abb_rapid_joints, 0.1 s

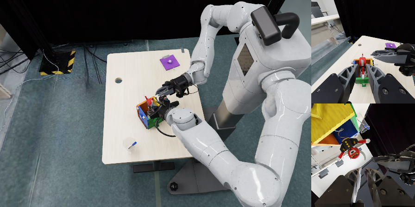R joints -78 -32 16 -119 -121 43 25, 372 -70 244, 90 44 0, -37 76 54, 14. L joints 1 -34 28 -120 -73 11 4, 391 -7 248, 37 -72 -58, -90 -43 -4, 20. Camera 428 470 1071, -4 -50 -86, -100 9 0
T_ROB_R: MoveAbsJ [-78.2,-32.4,15.6,-118.9,-120.6,43.2,24.5], vmax, fine, tool0;
T_ROB_R: g_MoveTo 13.7;
T_ROB_L: MoveAbsJ [0.7,-33.6,28.1,-119.7,-73.1,11.2,3.8], vmax, fine, tool0;
T_ROB_L: g_MoveTo 20.2;

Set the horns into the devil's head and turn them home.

T_ROB_R: MoveAbsJ [-81.3,-32.9,19.1,-119.0,-120.9,41.9,23.2], vmax, fine, tool0;
T_ROB_R: g_MoveTo 12.3;
T_ROB_L: MoveAbsJ [1.2,-34.7,27.6,-118.7,-75.0,11.3,3.9], vmax, fine, tool0;
T_ROB_L: g_MoveTo 19.5;
